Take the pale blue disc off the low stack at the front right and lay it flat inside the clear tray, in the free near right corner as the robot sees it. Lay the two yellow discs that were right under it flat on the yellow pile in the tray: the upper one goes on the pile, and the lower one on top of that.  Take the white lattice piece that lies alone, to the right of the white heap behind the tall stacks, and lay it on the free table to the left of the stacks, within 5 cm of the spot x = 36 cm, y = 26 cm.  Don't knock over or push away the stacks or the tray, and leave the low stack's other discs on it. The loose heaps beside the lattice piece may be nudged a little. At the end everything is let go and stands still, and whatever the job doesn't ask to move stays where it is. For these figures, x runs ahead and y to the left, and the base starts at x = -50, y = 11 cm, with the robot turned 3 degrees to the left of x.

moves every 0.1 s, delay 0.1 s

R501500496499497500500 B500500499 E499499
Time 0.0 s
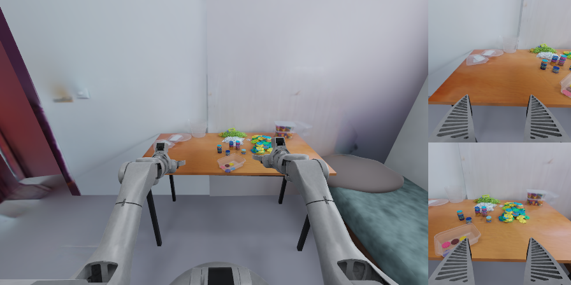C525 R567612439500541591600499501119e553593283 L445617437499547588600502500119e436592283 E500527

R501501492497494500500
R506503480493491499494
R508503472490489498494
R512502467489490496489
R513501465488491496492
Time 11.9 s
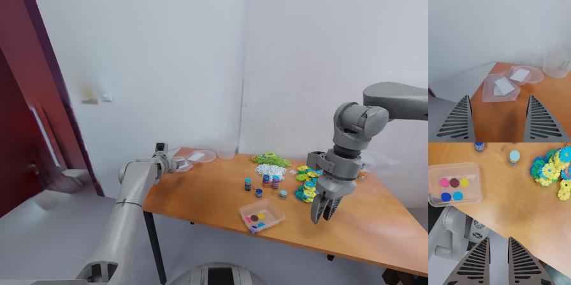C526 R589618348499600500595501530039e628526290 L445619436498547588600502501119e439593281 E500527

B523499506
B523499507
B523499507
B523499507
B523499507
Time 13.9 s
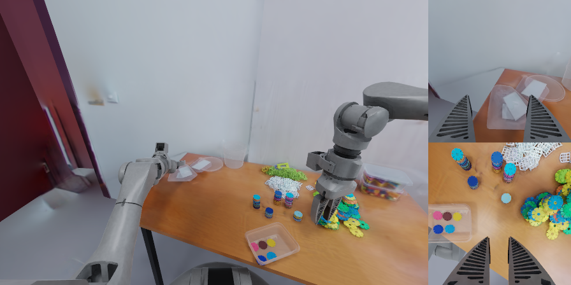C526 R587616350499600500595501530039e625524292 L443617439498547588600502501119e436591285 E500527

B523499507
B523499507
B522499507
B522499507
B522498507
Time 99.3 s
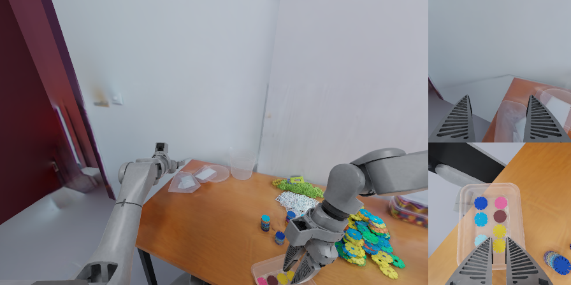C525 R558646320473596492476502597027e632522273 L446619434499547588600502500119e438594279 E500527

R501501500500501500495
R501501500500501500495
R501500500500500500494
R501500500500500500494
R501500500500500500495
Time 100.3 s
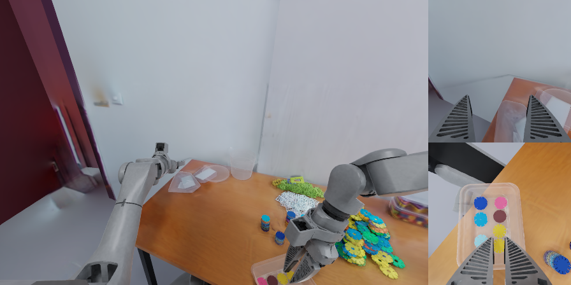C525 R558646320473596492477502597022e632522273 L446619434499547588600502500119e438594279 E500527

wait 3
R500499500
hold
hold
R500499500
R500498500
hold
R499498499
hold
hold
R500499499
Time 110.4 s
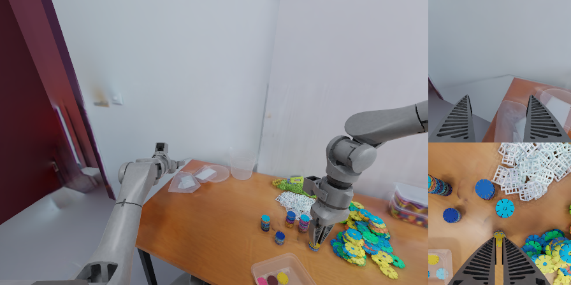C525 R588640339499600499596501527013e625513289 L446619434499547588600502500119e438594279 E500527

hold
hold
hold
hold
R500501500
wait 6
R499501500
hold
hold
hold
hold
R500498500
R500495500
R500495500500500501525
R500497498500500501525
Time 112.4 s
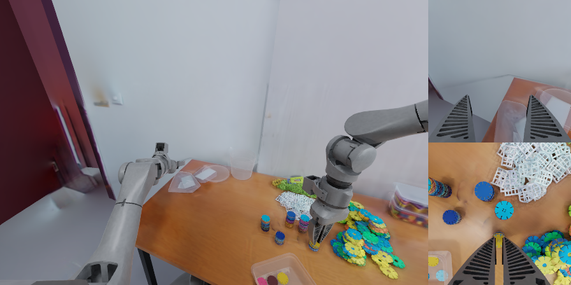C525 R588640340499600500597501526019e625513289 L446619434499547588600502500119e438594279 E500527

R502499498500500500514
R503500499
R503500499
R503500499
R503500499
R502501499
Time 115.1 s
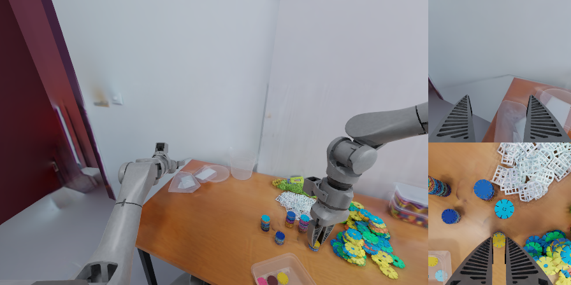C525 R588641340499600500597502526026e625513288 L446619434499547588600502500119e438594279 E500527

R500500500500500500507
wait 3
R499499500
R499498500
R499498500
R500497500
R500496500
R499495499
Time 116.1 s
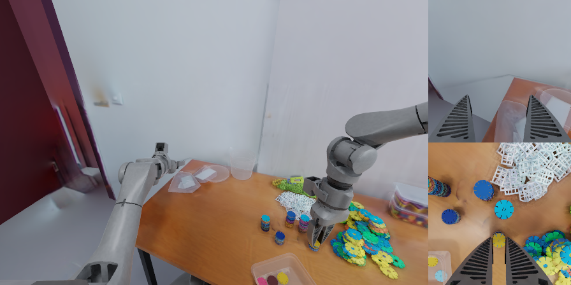C525 R588641340499600500597501526026e625513288 L446619434499547588600502500119e438594279 E500527

R499495498
R499495498
R499495498
R500495497
R500497497
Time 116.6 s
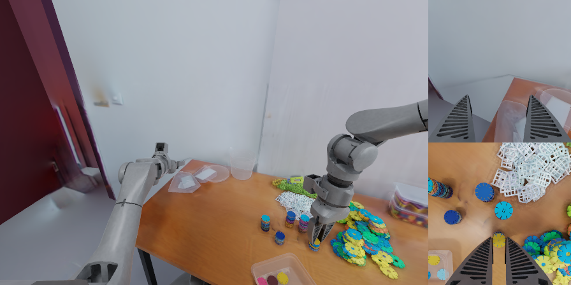C525 R588639341499600500597501526026e625512288 L446619434499547588600502500119e438594279 E500527

R499498497
R499499497
R500499497
R500499497
R500499497
R500500497
R500500498
hold
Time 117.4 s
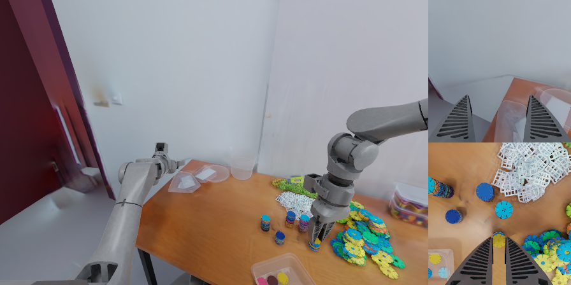C525 R588638340499600500597501526026e625512288 L446619434499547588600502500119e438594279 E500527

hold
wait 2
R500497500
R500494500
R500490500
R499487499
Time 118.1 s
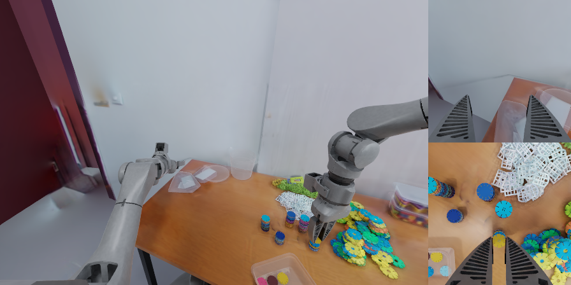C525 R588637340499600500597501526026e625512288 L446619434499547588600502500119e438594279 E500527

R494486496
R489486494
R484490491
R481494490
R480497489
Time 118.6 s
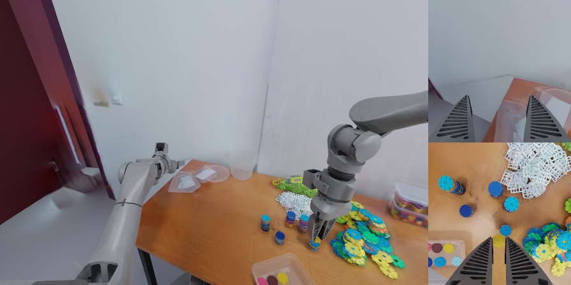C525 R583631336499600499597502526026e626509286 L446619434499547588600502500119e438594279 E500527

R480499490
R479500490
R479500489
R479500488
R479500488
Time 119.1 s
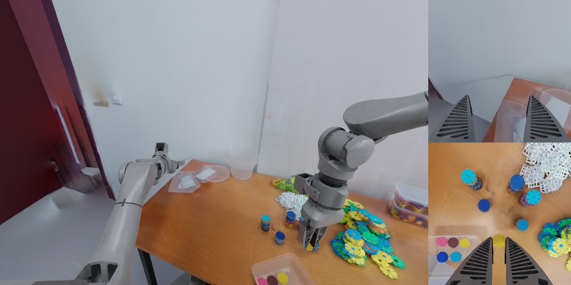C525 R574631330499600499597502526026e625507287 L446619434499547588600502500119e438594279 E500527

R479500488
R479500488
R478500488
R478500488
R479500488e490486511
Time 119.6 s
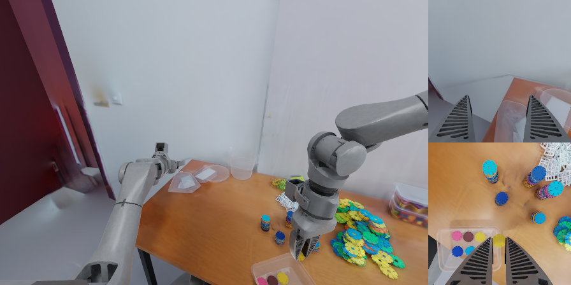C525 R564631322499600499597501526026e623506289 L446619434499547588600502500119e438594279 E500527

R481500490e488484512
R487499495
R488500496
R488501496
R489501496e491490508
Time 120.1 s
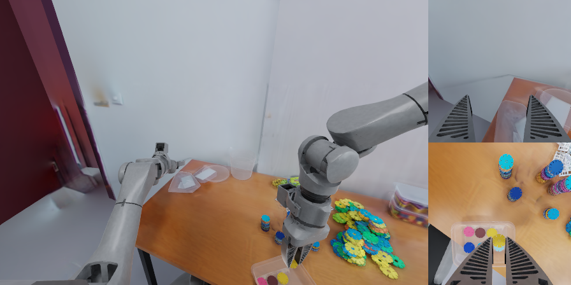C525 R557631318499600499597501526026e620502293 L446619434499547588600502500119e438594279 E500527

R493501497e491489506
R495501499
R494502498
R493503497
R494502498
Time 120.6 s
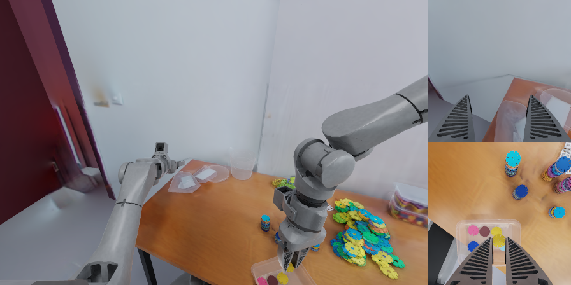C525 R554632316499600499597501526026e617499296 L446619434499547588600502500119e438594279 E500527

R496503500e494495505
R497504501e494495505
R498502502
R498501502
R498501502
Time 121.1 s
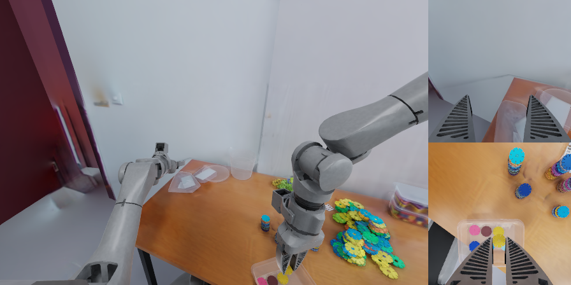C525 R553633315499600499596501526026e615498297 L446619434499547588600502500119e438594279 E500527

R498501502
R498500501
R498500501
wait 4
R499504500
R499507501
R500513503
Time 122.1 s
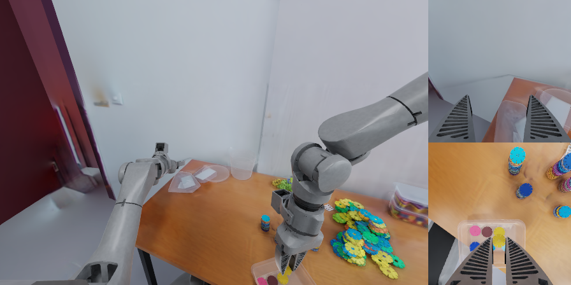C525 R553634315499600499597502526026e615499298 L446619434499547588600502500119e438594279 E500527

R500515505
R499511503
R499509503
R500509503
R500509503501498500500
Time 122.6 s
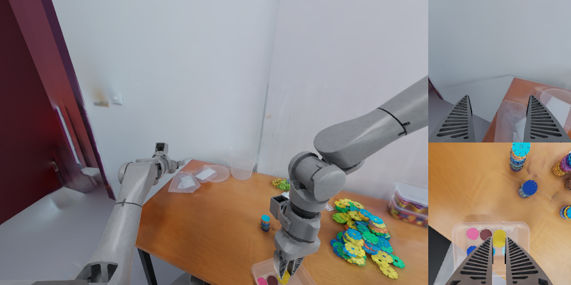C525 R552640315499600499597502526026e614502300 L446619434499547588600502500119e438594279 E500527

R500508503
R500507503
R500507503
R500506503
R500504503
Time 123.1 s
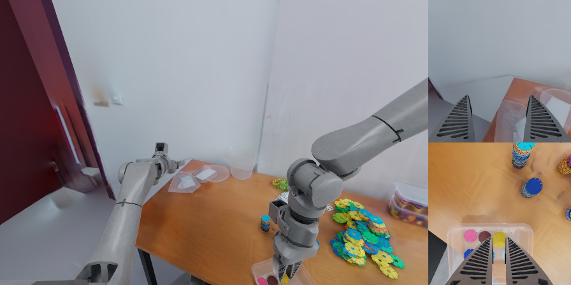C525 R552643315499600499596502527026e613504302 L446619434499547588600502500119e438594279 E500527

R500503503
R500502504
R500501504
R500500504501499500514
R500499504501499500507
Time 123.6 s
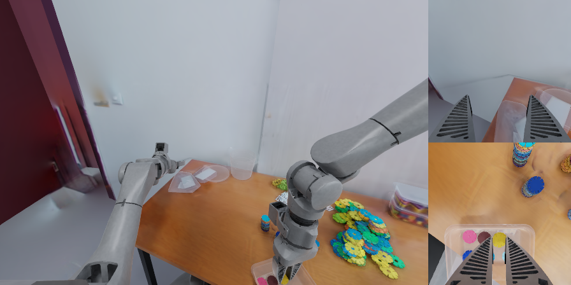C525 R552645315499600499596502527028e613505302 L446619434499547588600502500119e438594279 E500527

R500499503
R500499502
hold
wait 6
R500492500
R500485500
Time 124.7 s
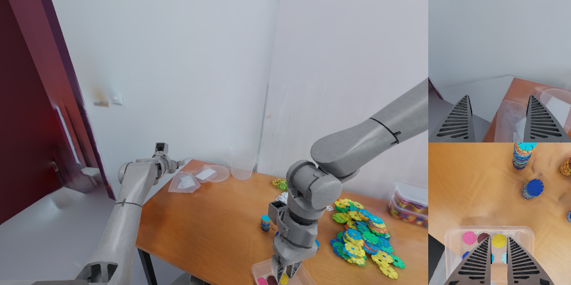C525 R552644316499600500596501528033e613504302 L446619434499547588600502500119e438594279 E500527

R500471499
R501461499
R512460512
R523463523501500501500
R528479526502501501500
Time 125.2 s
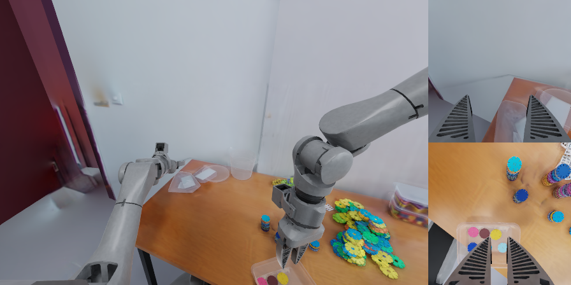C525 R554631318499600500596501529033e615497296 L446619434499547588600502500119e438594279 E500527

R527492527
R527499524501500501500
R518500513e512516491
R518500513501501500500e512519490
R523502517
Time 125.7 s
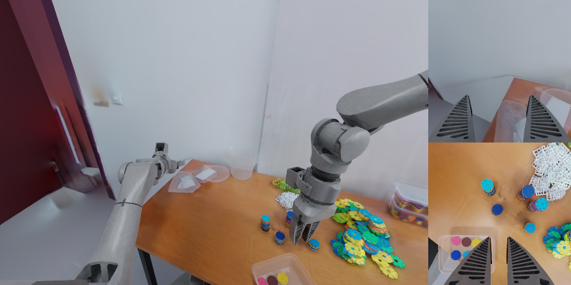C525 R567625331498600503596501529033e621498289 L446619434499547588600502500119e438594279 E500527

R527502522501500501500
R516502513
R516502512501500501505
R521501518501500501505e505515496
R526501523501500501500e505516498
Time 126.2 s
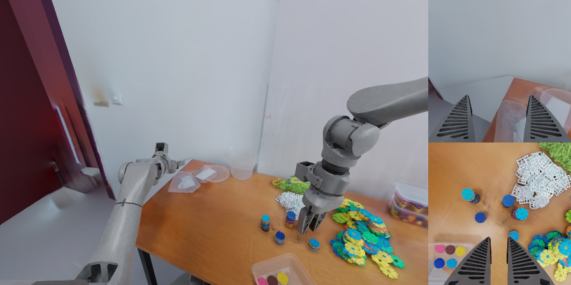C525 R578625341497600506595501530035e624502286 L446619434499547588600502500119e438594279 E500527

R517504510
R517503510
R521502518501500501500
R527502522
R516503511
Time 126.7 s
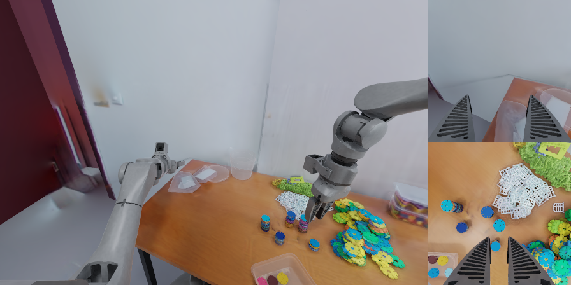C525 R589625351496600508595501531036e625507286 L446619434499547588600502500119e438594279 E500527

R517503512500500500506
R521502518501499501507
R527502522501499501500
R516503511
R516503511500500500500
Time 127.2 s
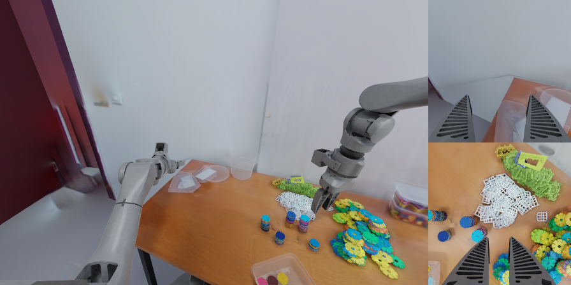C525 R599625361495599510595502532042e625509288 L446619434499547588600502500119e438594279 E500527

R521502518501499500500
R527502523502500500500
R515502513
R515502515
R520501521501499501500
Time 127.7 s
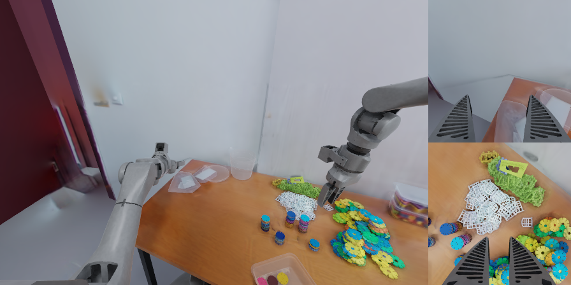C525 R609625369495599512595501532042e623510291 L446619434499547588600502500119e438594279 E500527

R526502526502499501500
R515503516
R515509514
R519514517
R522516519
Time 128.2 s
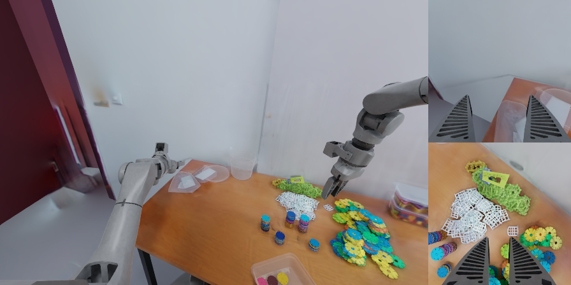C525 R617625378493599514594502533042e621511295 L446619434499547588600502500119e438594279 E500527

R514513511
R508516505
R505519503
R504519502
R502516502
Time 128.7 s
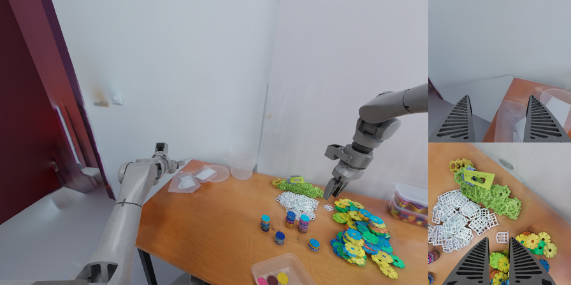C525 R625633384494599514594501533042e616517301 L446619434499547588600502500119e438594279 E500527

R501513503
R500508502e501509499
R499507501e502507498
R501510496
R501510497
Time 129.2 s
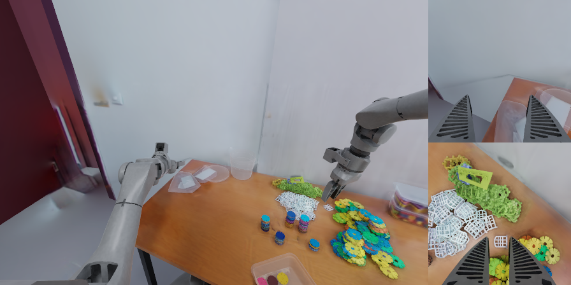C525 R625636386494599515594501534042e615521302 L446619434499547588600502500119e438594279 E500527

R499509499
R498508501
R497506501
R497503501
R497502501
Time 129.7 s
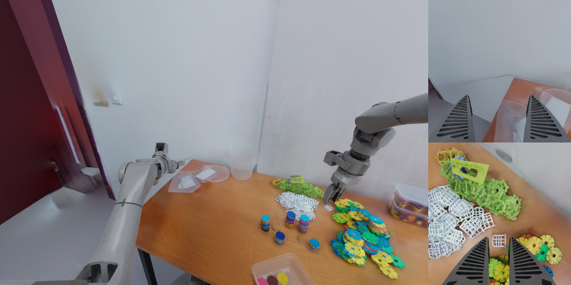C525 R626639385494599514594501533042e615523303 L446619434499547588600502500119e438594279 E500527

R497502501
R496502500
R496501501
R497501500
hold
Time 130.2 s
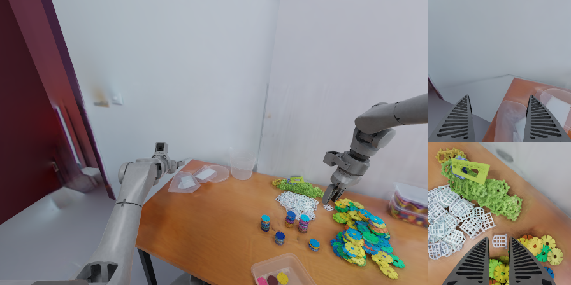C525 R626640385494599514594501533042e615524303 L446619434499547588600502500119e438594279 E500527

hold
hold
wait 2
R501505500
R501508500
R501508500
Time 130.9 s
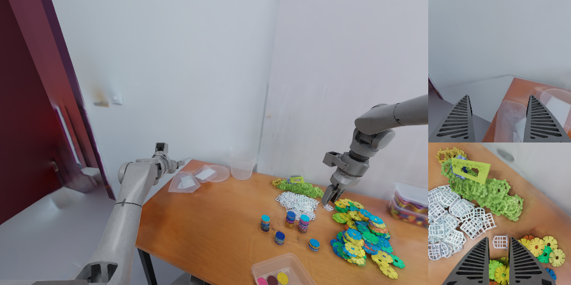C525 R626641385493599514594502533042e615524303 L446619434499547588600502500119e438594279 E500527

R500507501
R500506501
R500507500
R500506501
R500504501
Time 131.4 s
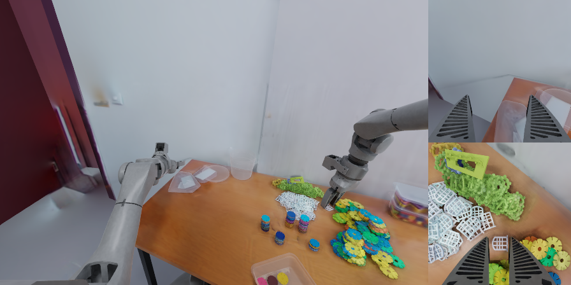C525 R626645385493599514594502533042e614526303 L446619434499547588600502500119e438594279 E500527

R500502501
R500502501
hold
hold
hold
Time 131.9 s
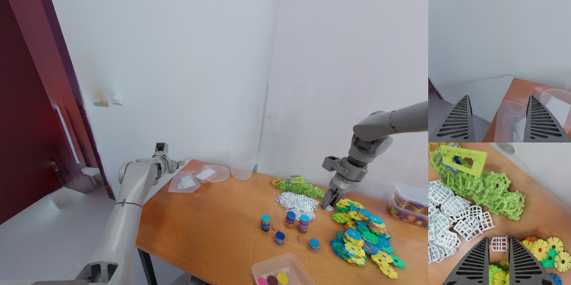C525 R626646385494599514594501533042e614527304 L446619434499547588600502500119e438594279 E500527

hold
R499500501501499500495
R499500501501499500495
R499500501501500500494
R502498500500500500494
R501498500500500500494
R502498500500500500494
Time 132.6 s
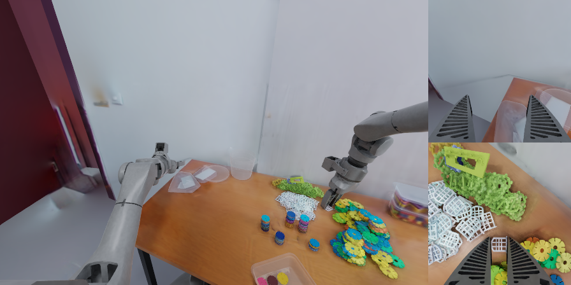C525 R625646385493599514594502534032e615527303 L446619434499547588600502500119e438594279 E500527

R503499500500500499494
R502499500500500499495
R502499500500500499507
R501499500
R502499499
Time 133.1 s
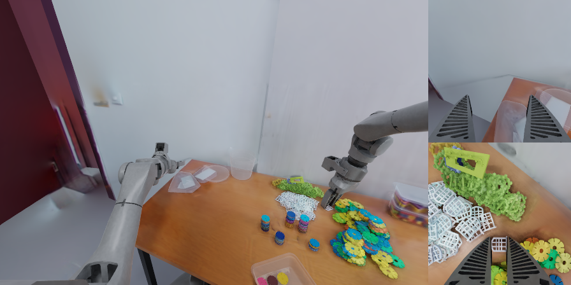C525 R625646385493599515594502534031e615527303 L446619434499547588600502500119e438594279 E500527

hold
hold
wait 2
R501498499
R501496499
R501491500
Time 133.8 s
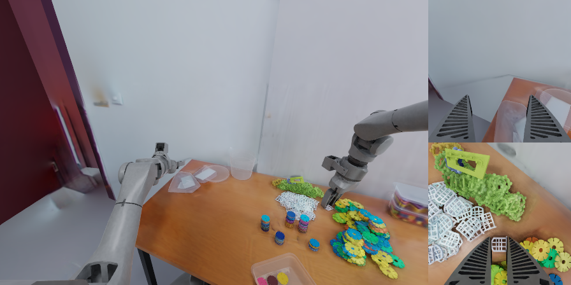C525 R625645385493599515594502533031e615526303 L446619434499547588600502500119e438594279 E500527

R502487500
R501481500
R499477500
R495473500
R491472500
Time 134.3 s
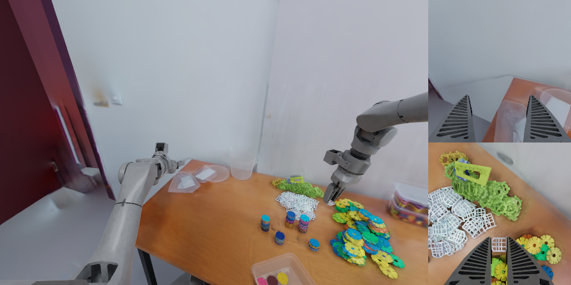C525 R625637385493599514594501533031e616521302 L446619434499547588600502500119e438594279 E500527

R485475501
R480478500
R472484501
R469489501e500499500
R467495500e499502501
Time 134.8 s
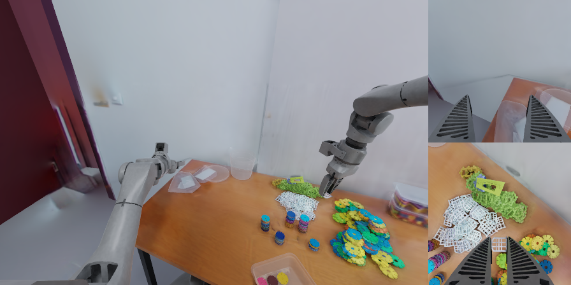C525 R616627385494599515594500534031e616515301 L446619434499547588600502500119e438594279 E500527

R469503495
R468503497
R467501498
R467501498
R467501498
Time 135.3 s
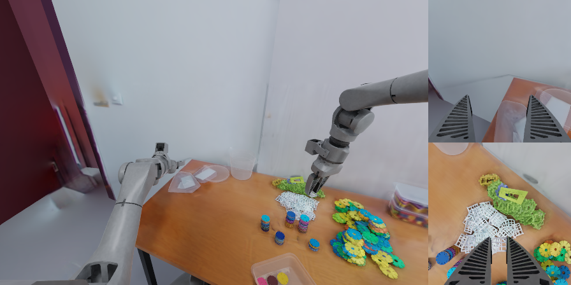C525 R602626384494599515594501533031e615515302 L446619434499547588600502500119e438594279 E500527

R467501498
R467501498
R467501498
R466501499
R466500500
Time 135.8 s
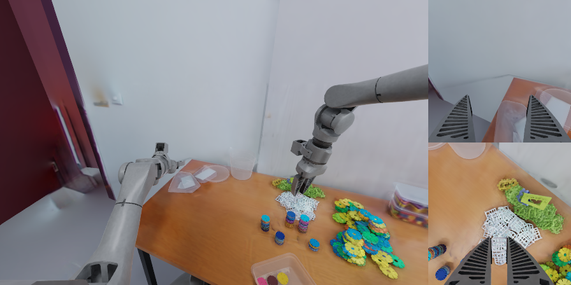C525 R589626383494599515594501533031e613515305 L446619434499547588600502500119e438594279 E500527

R465500501
R465500501
R465501501
R466501501
R465500501
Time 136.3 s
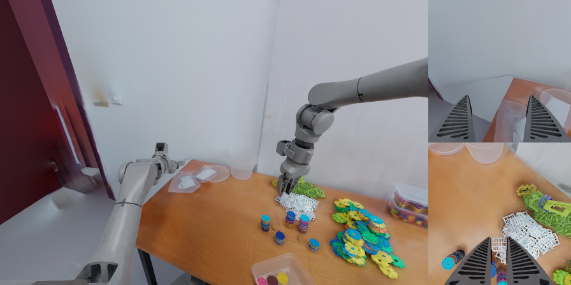C525 R573626383494599514594501533031e607514309 L446619434499547588600502500119e438594279 E500527

R465500501
R465500501
R465501500
R465500500
R465500500
